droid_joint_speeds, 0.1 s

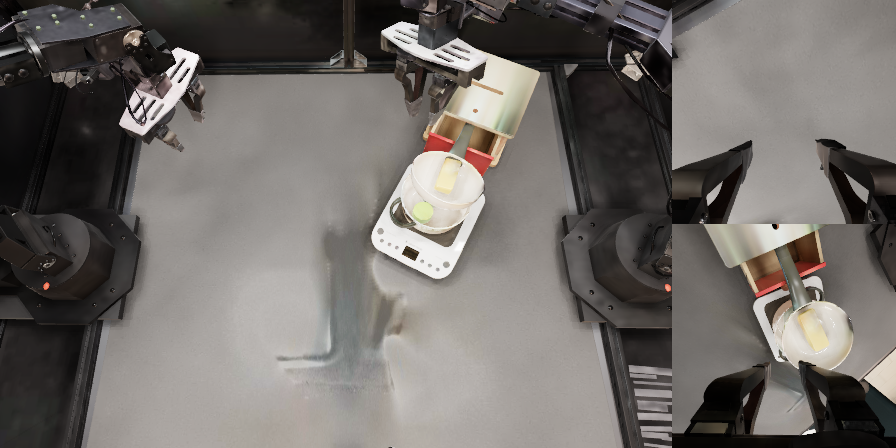R joints -33 17 -17 13 103 107, 174 -109 209, -35 -7 -94, -69 -66 30, 27. L joints 42 -13 31 2 72 -113, 189 260 140, 0 -1 -100, 91 -42 0, 51. Camera -202 1 766, 35 3 -94, 1 -100 -3

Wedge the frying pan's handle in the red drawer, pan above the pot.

done
